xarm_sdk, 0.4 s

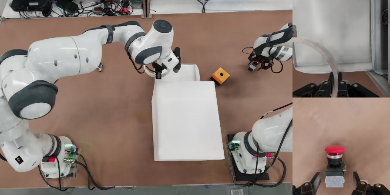R 490 -692 33, -1 0 -100, -70 -72 0, 61. L 349 -43 209, -2 -1 -100, -100 6 2, 8. Camera -95 12 1038, 36 1 -93, -2 -100 -2
right.set_servo_cartesian([490.5, -691.8, 33.2, 179.7, 0.5, -44.2])
right.set_gripper_position(617)
left.set_servo_cartesian([348.9, -42.8, 208.6, 178.9, -0.7, -93.5])
left.set_gripper_position(76)

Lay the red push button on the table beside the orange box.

right.set_servo_cartesian([489.3, -691.5, 32.6, 179.7, 0.6, -44.2])
right.set_gripper_position(619)
left.set_servo_cartesian([369.2, -111.5, 203.0, 179.6, 0.1, -90.6])
left.set_gripper_position(3)
